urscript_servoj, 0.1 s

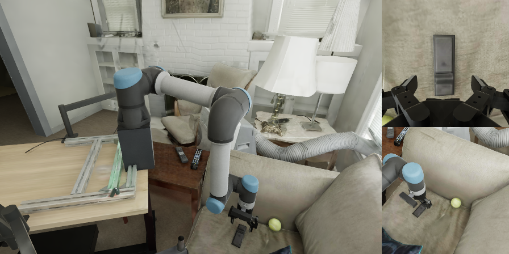R joints -221 6 81 -178 -94 90, 479 -270 -67, -5 -6 -100, -76 65 0, 85. Camera 98 -855 866, 17 86 -48, 98 -19 0
servoj([-3.8625, 0.1096, 1.4224, -3.1034, -1.6484, 1.5633])
rq_move(1)

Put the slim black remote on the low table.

servoj([-3.8707, 0.1467, 1.3828, -3.0986, -1.6351, 1.5593])
rq_move(0)
